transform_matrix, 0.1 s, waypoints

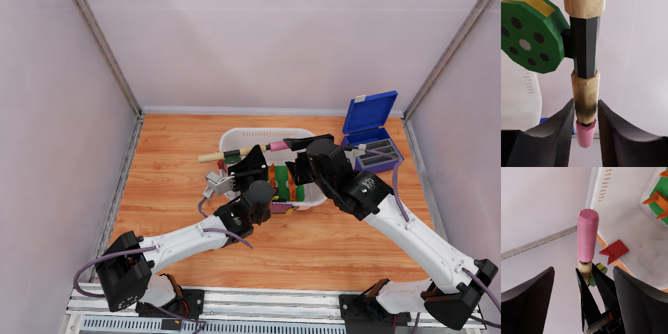R 334 -36 333, 83 23 -51, -49 -13 -86, 64. L 352 58 303, 97 25 -4, 5 -2 100, 24. Camera -89 48 970, 51 3 -86, 3 -100 -1
right matrix: 0.265 -0.488 0.832 0.334 -0.964 -0.132 0.230 -0.036 -0.003 -0.863 -0.505 0.333; gripper: 0.064
left matrix: -0.251 0.049 0.967 0.352 0.967 -0.019 0.253 0.058 0.031 0.999 -0.043 0.303; gripper: 0.024

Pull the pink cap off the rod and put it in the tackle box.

right matrix: 0.273 -0.490 0.828 0.335 -0.962 -0.141 0.233 -0.036 0.002 -0.860 -0.510 0.333
left matrix: -0.253 0.029 0.967 0.352 0.968 0.008 0.252 0.058 0.000 1.000 -0.030 0.312; gripper: 0.000
